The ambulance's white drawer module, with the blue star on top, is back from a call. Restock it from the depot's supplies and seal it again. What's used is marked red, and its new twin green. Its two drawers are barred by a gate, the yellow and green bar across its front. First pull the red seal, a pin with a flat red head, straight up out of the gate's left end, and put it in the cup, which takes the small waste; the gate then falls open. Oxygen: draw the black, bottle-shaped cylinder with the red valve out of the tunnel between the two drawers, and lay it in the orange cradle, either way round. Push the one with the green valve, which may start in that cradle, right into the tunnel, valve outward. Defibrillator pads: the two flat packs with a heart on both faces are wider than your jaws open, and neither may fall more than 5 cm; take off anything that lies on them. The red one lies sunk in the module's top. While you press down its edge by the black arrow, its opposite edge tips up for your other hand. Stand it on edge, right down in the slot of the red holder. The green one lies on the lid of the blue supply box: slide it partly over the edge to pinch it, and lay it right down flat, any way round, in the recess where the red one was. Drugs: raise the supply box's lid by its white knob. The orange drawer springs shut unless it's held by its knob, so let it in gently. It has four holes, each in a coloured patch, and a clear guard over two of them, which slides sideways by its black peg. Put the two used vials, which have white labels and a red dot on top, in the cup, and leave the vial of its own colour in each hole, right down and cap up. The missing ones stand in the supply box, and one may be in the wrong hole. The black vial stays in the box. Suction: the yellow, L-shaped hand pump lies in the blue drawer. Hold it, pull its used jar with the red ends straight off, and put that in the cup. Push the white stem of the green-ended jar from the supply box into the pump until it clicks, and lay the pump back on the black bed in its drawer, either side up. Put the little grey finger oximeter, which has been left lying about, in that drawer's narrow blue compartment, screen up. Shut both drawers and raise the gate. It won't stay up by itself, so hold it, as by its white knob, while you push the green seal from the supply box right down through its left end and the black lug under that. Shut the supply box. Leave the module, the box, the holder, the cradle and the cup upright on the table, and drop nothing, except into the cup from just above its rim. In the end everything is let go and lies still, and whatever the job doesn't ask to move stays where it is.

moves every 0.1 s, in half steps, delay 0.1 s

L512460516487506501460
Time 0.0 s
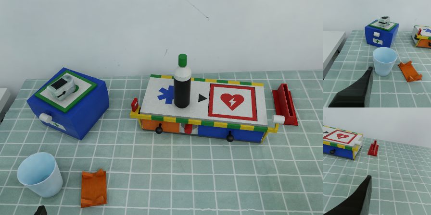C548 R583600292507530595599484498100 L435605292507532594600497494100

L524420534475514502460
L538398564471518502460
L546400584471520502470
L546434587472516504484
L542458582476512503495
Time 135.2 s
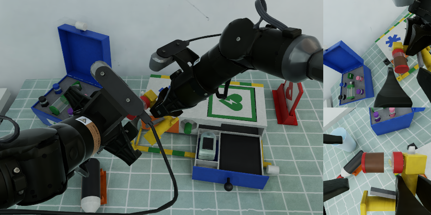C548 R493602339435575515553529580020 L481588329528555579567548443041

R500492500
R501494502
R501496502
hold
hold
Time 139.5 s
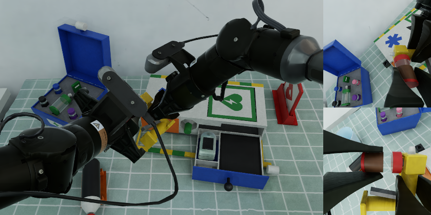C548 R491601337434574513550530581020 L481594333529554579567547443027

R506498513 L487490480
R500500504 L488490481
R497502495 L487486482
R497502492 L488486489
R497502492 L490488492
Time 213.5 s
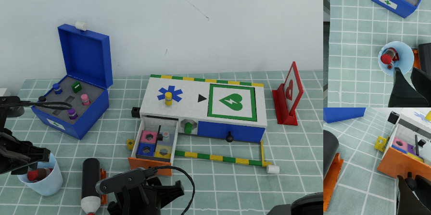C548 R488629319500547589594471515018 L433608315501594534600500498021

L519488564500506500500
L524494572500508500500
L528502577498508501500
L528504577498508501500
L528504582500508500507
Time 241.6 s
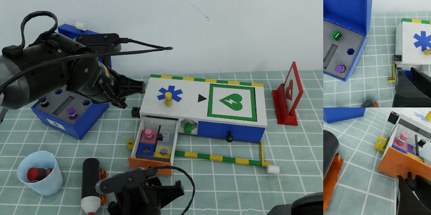C548 R488629319500547589594471515018 L475602348513584552599493486015

L541514453500506500490
L545518443497508499490
L534512457
L527526471497504502490
L520538483494502506490
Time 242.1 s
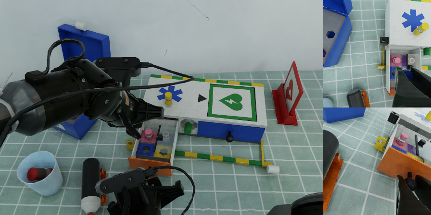C548 R488629319500547589594471515018 L483607338515586548598493483015

L518546487493502507490
L515548486491502508490
L511534491494502506490
L506528498496502505490
L502526503497502507490
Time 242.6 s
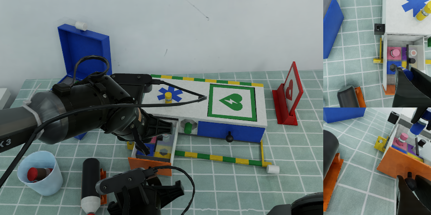C548 R488629319500547589594471515018 L485615336512589543598495482015

L500526504497502507490
L502522506496502505490
L503516505
L504514507499502503490
L505512508499500503490
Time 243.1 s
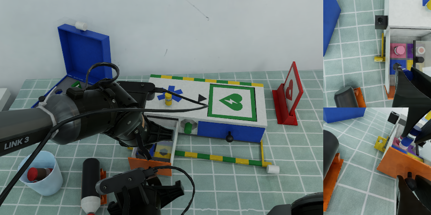C548 R488629319500547589594471515018 L485620335509591540598498482015

L504512510
L505504508
L505496508
L504494510
L504494510
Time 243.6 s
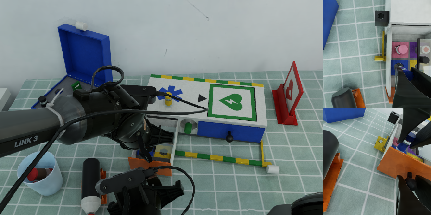C548 R488629319500547589594471515018 L485623335508592538598499482015

L505494508
L504494507
L503496505
hold
hold
hold
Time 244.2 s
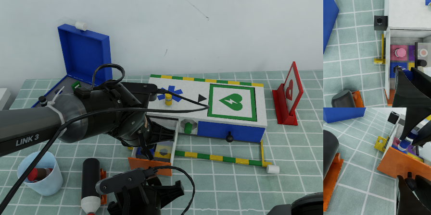C548 R488629319500547589594471515018 L486622337508591540598499482015

hold
L496506498498500504490
L495512496496500505490
L495518496494500506490
L494520494493500504490
L492516495493500504490
L495514496495500503490
L495516496
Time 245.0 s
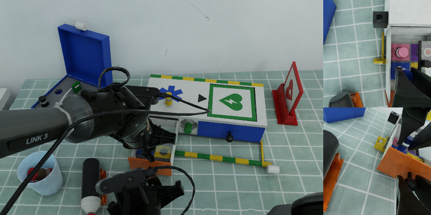C548 R488629319500547589594471515018 L486625337507592538598500482015

L496518498
L496518498
L496516498
L496516498
L496516498
L496516498
L496516498
L496516498
L498516497
L498514497
L498514497
L496514498
L498514497
L498516497
L495508496
L494500494
L494502494
L494506494
L494510494496500505490
L493514493496500505490
L494514494495498503490
L495508496
L495498496
L495496496
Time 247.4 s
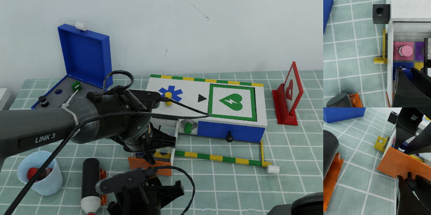C548 R488629319500547589594471515018 L485628336505593536598502481015

L495496496
L495496496
L496496498
L496496498
L496496498
L496496498
L496496498
L498496497
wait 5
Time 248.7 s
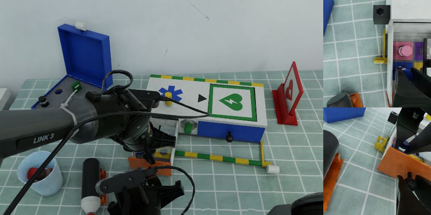C548 R488629319500547589594471515018 L485627336505593536598501482015

hold
L500502500498500501514
L500502500500500500506
hold
hold
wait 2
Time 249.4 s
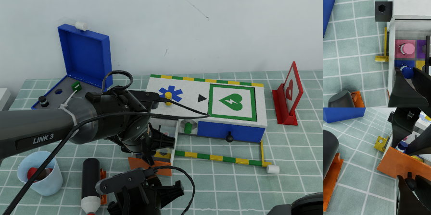C548 R488629319500547589594471515018 L485628335504594535598502482021

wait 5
L507466503507502496500
L510432505514502491500
L518414503515500490500
L525414498514500491500
L527452502507500496500
L524484508504500500500
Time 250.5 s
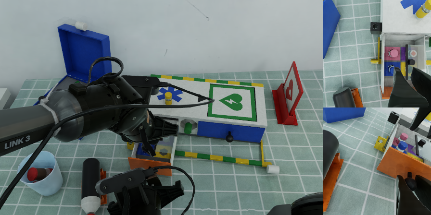C548 R488629319500547589594471515018 L488616336510590543598497482021

L519504512
L516514511
L515518509
L515516509501500502500
L516514511
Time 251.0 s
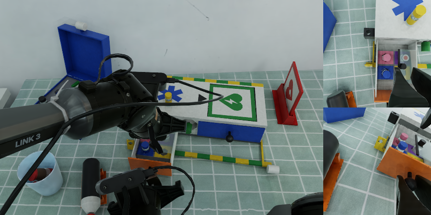C548 R488629319500547589594471515018 L491615338510589544599497483021

L517514513
L516510511
L513506509
L510504505
L508502505
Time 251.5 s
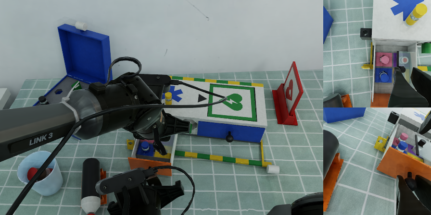C548 R488629319500547589594471515018 L493617339510589544599497484021

L508502505
L508502505
L505502504
L504502502
hold
hold
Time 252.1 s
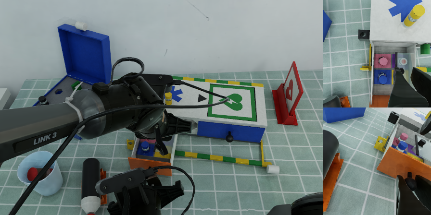C548 R488629319500547589594471515018 L493618339510589544598498483021

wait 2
L501508502
L501514502498500501500
L501518502497500502500
L500520500
L499518503496500505500
L499518503
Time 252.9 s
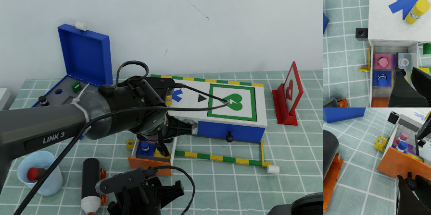C548 R488629319500547589594471515018 L494621340509590543598499483021

L498516501
L497510499
L497504499
hold
hold
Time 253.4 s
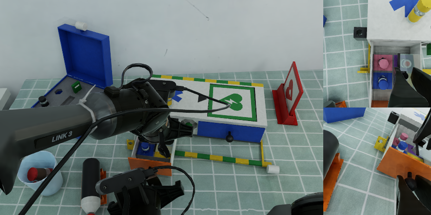C548 R488629319500547589594471515018 L494623340508590543598500482021

L488502500
L475500502
L463500505
L453500504
L463498502
L465498501
L467498500
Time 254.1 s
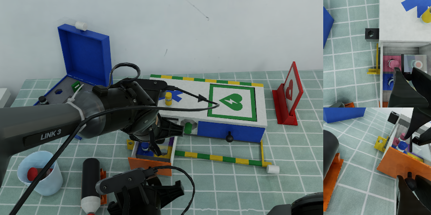C548 R488629319500547589594471515018 L489623341507590543598501481021

L465498501
L473498498
L476498499
L476498499
L473498498
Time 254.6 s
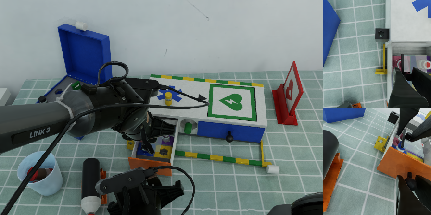C548 R488629319500547589594471515018 L485623342508590543598501481021

L473498498
L473498498
L480498498
L486498497
L490498495
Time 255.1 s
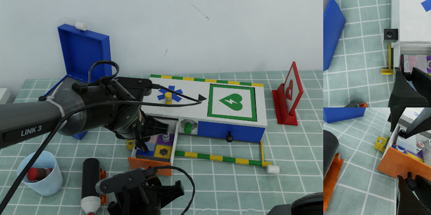C548 R488629319500547589594471515018 L482623343508590543598501481021

L490498495
L490498495
L490498495
L492498495
L496498498
hold
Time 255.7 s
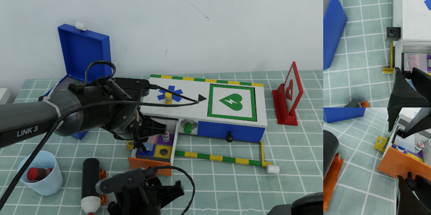C548 R488629319500547589594471515018 L481623342508590542598500482021

hold
hold
L514482500496502500500
L529464501494504502500
L549464502491508501500
L560476502488510500500
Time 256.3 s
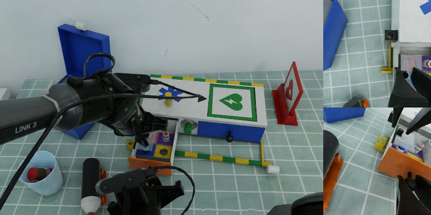C548 R488629319500547589594471515018 L483619343508591541598500482021

L563492498488510500500
L553504495487510501500
L539508494489506502500
L529514498490506504500
L525520498490504504500
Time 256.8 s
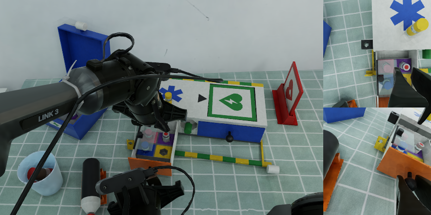C548 R488629319500547589594471515018 L492616344511593536597497477021

L523522499492504505500
L522522498493504504500
L521522499493504504500
L521522499493504504500
L519520497493504504500
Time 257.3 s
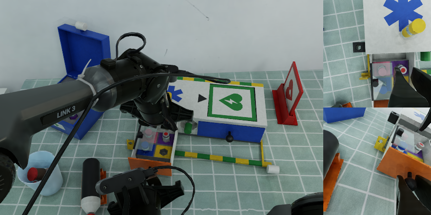C548 R488629319500547589594471515018 L495619345510594532597498476021

L517514497495504503500
L511510495
L510508496
L510508496
L508508495
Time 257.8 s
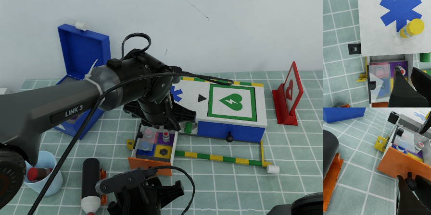C548 R488629319500547589594471515018 L497620345510595531597498475021

L507508496
L503506498
hold
hold
hold
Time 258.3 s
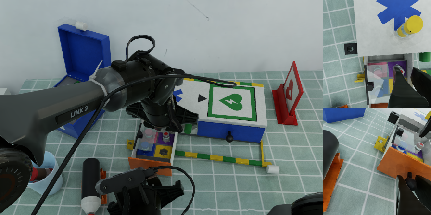C548 R488629319500547589594471515018 L497621344509595529597499474021

hold
L501510497496500500500
L500518496
L500520496495500503500
L498520497495498503500
L495520496
L496518498497500502500
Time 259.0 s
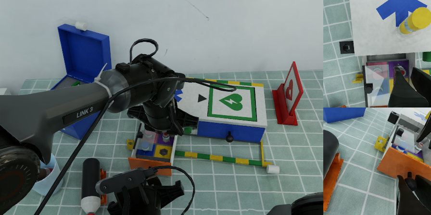C548 R488629319500547589594471515018 L497625344508596526597499474021

L496518498497500502500
L496518498
L496512498
L497508499
L497506499
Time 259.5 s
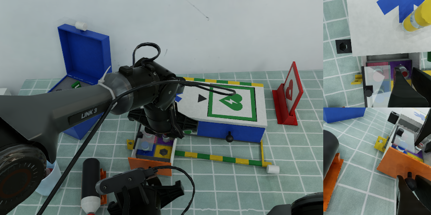C548 R488629319500547589594471515018 L497627343507597525597500474021

L497506499
L497506499
L497506499
L497504499
hold
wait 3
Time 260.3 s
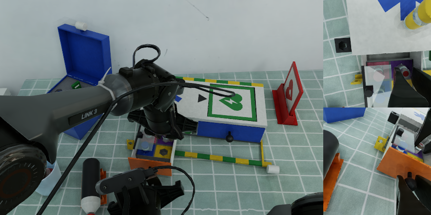C548 R488629319500547589594471515018 L497627343507597525596500474021

L500500500498500501479
L500500500498500501479
L500500500498500501486
L500500500498500501486
L500500500498500501486
hold
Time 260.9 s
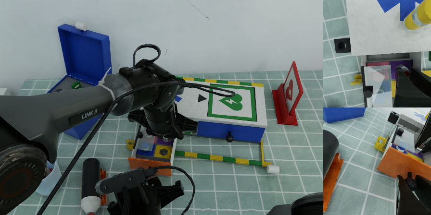C548 R488629319500547589594471515018 L497627343507597524597500474014

hold
hold
hold
L500470500
L499440498502500499490
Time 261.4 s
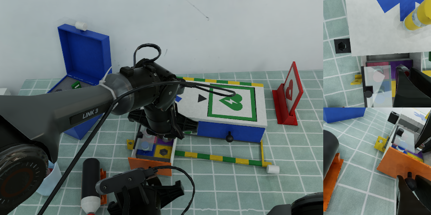C548 R488629319500547589594471515018 L497627343507597524596500474014

L501418502515500490490
L501404502530500481490
L476390492527498483490
L453386485520498487490
L434406478511500495490
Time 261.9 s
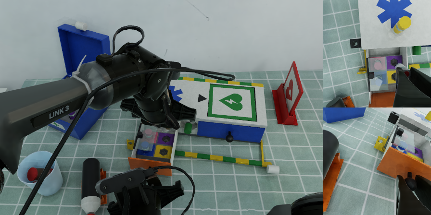C548 R488629319500547589594471515018 L495610341514593533596495474014

L422430474
L419450469
L418472464499500503490
L415486464
L414496462499500503490
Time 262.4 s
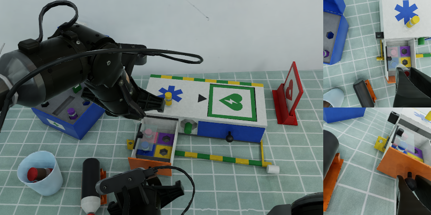C548 R488629319500547589594471515018 L479600335513593534596496473014

L442496475
L444496479
L436496477504500500490
L422498471
L445494480506500501490
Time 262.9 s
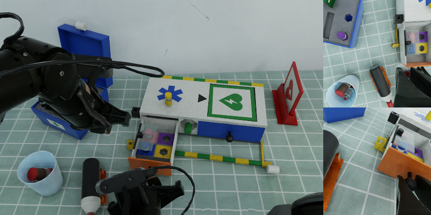C548 R488629319500547589594471515018 L466601329511594532596497474014

L445494480
L436496477
L422498471504500502490
L445496480
L445498480
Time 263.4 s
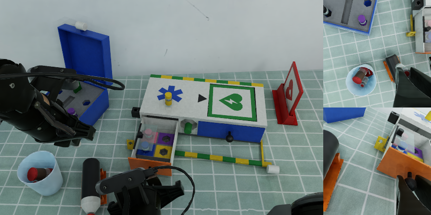C548 R488629319500547589594471515018 L452602323510594532596499473014

L438500473
L434502471503500501490
L443500474
L457508480
L467514485501502502490
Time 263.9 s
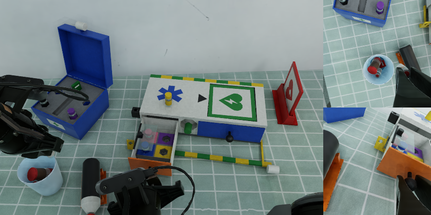C548 R488629319500547589594471515018 L440603319510594531596499473014

L475518490
L480514494
L483512496506498501490
L485508498507498500490
L486506500507498500490
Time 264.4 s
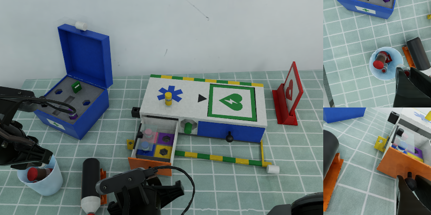C548 R488629319500547589594471515018 L437607316510595529596499472014

L486506500507498500490
L486506500506498501490
L488502500506498501490
L494498502506498501490
L497496502507498500490
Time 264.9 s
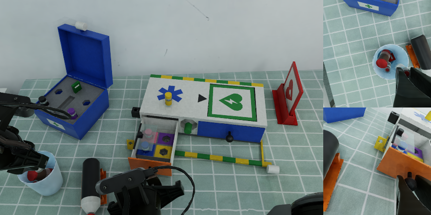C548 R488629319500547589594471515018 L435609316510595530596499473014

L497496502507498500490
L497496502506498501490
L497496502
L497496502
L497498502
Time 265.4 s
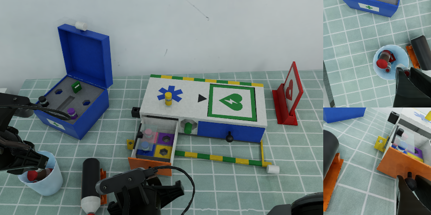C548 R488629319500547589594471515018 L435608316509595531596499473014

hold
hold
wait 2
L499500498500500500514
L499500498500500500507
hold
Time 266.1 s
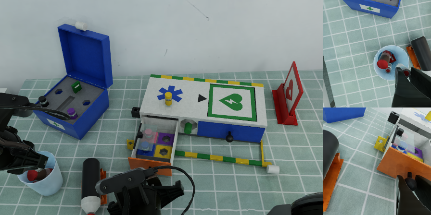C548 R488629319500547589594471515018 L435608316509594532596500473019

hold
hold
hold
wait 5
L505494530500496500500
L511490559500492500500
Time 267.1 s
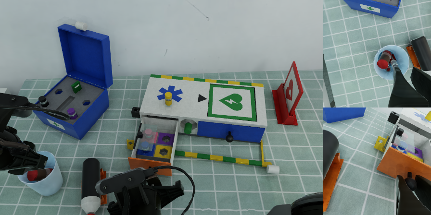C548 R488629319500547589594471515018 L434608316509594532596500474021

L512490561500492500500
L515496569500492500500
L518504576500490500500
L516506575500490500500
L519506578500490500507
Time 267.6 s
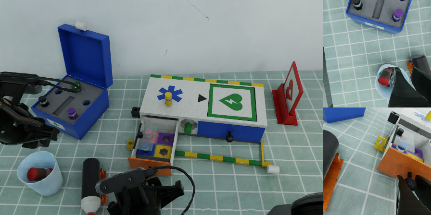C548 R488629319500547589594471515018 L437607330507594533598500481021

L519506578500490500507
L518506574500490500500
L514504548500494500500
L513504539500494500500
L512506537
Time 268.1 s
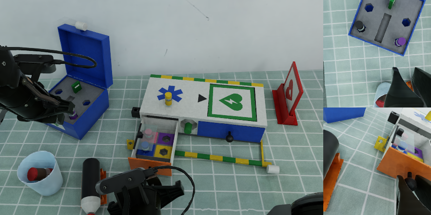C548 R488629319500547589594471515018 L438608342505594534599500487027

L512506537497496499500
L511506533497496499500
L512506526
L512506519
L511506517496498500500
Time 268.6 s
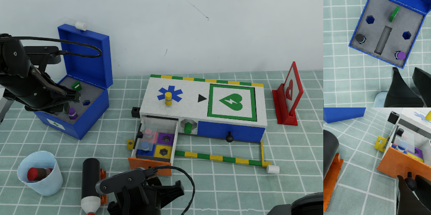C548 R488629319500547589594471515018 L440608349504593536599499490027

L511506517
L511506517496498500500
L509506511
L508506505
L507506500
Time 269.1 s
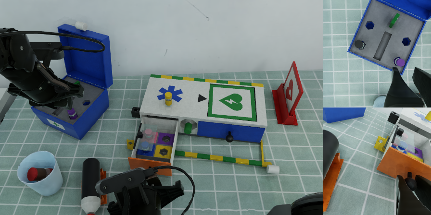C548 R488629319500547589594471515018 L440608352504593535600499491027

L507506500
L506506501
L503504501
hold
hold
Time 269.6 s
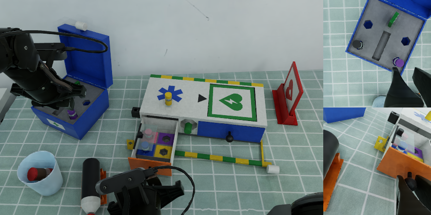C548 R488629319500547589594471515018 L441609352504594534600499491027

hold
L502516506
L502528511
L501534513
L501530513
L502524511
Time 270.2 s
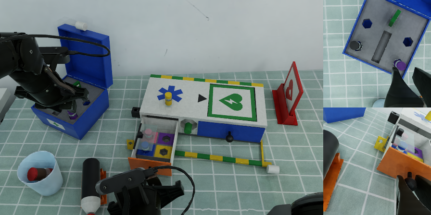C548 R488629319500547589594471515018 L441613354504594533600499491027

L500522507
L500522504
L500522504
L499524503
L499524503
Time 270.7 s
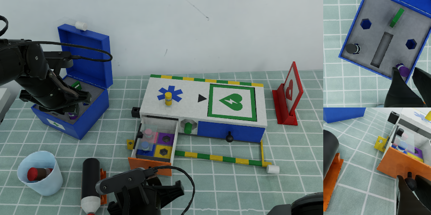C548 R488629319500547589594471515018 L441617355503594533600499491027

L499516503
L499510503
L500506500
L500504500
L500506500
L500504500
